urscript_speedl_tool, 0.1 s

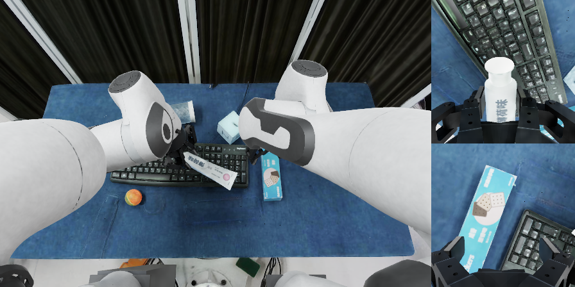R 155 752 269, -9 97 -22, -93 -16 -33, 85. L -70 747 262, 31 94 -15, 45 -1 89, 34. Camera 873, 1 92 38, 100 -1 0

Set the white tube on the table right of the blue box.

speedl(in_tool([-0.004, 0.068, -0.061, -0.04, -0.31, -0.63]), a=5) # right
rq_move(1) # right
speedl(in_tool([-0.012, 0.008, 0.004, 0.00, 0.00, 0.00]), a=5) # left
rq_move(255) # left
